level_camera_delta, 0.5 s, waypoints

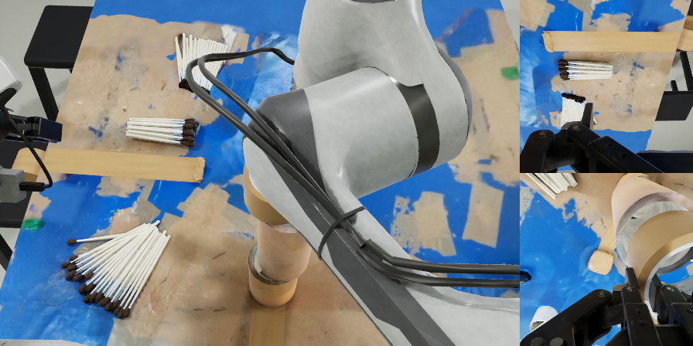R 67 568 348, -4 99 11, -95 0 -30, 13. L -359 603 428, 2 89 46, -100 -1 6, 88. Camera 993, 0 86 51, 100 0 0

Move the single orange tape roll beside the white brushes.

R536459527499499499487
